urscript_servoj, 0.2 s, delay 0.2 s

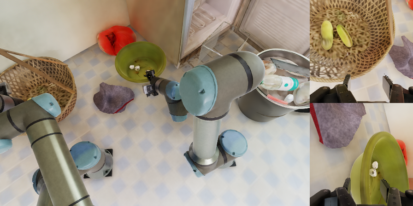R joints 111 -73 145 -212 -82 99, 413 33 118, 66 41 -63, 66 10 75, 55. L joints 117 -138 130 -100 -100 -173, 182 497 293, 34 -3 -94, 31 -94 14, 59. Camera -184 16 991, 46 -2 -89, -8 -100 -2
servoj([1.9399, -1.2823, 2.5340, -3.6999, -1.4270, 1.7200]) # right
rq_move(94) # right
servoj([2.0400, -2.4039, 2.2711, -1.7474, -1.7522, -3.0255]) # left
rq_move(83) # left

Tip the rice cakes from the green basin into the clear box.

servoj([1.9473, -1.2258, 2.5011, -3.7251, -1.4327, 1.7257]) # right
rq_move(93) # right
rq_move(84) # left
